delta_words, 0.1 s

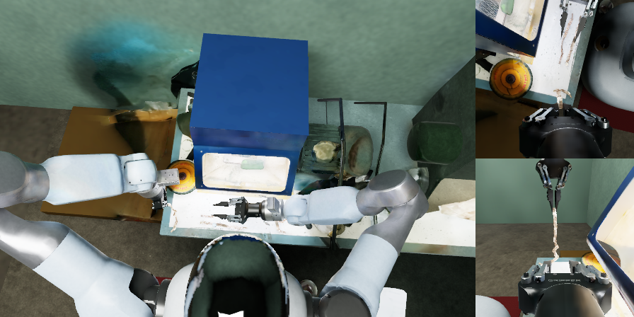R -60 1178 303, -95 31 8, 8 0 100, 34. L -220 1100 303, 6 100 0, 16 -1 -99, 10. Camera 1299, 2 92 39, 100 -2 0

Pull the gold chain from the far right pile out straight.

R right 0 open 1 L right 14 up 55 away 3 tipaway 1 cw 4 tipleft 1 close 6
